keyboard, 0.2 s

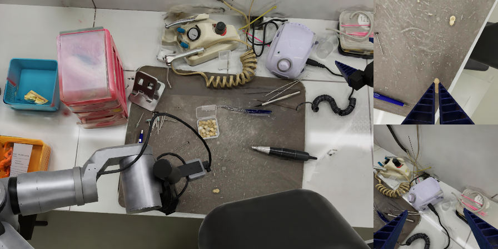R 398 874 400, -46 57 68, 82 0 57, 103. L -42 1015 85, 21 98 0, 35 -8 -93, 8. Camera 1072, 0 97 25, 100 0 0

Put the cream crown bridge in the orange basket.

L> a37 r1 w12 k3 q18 j2 x4
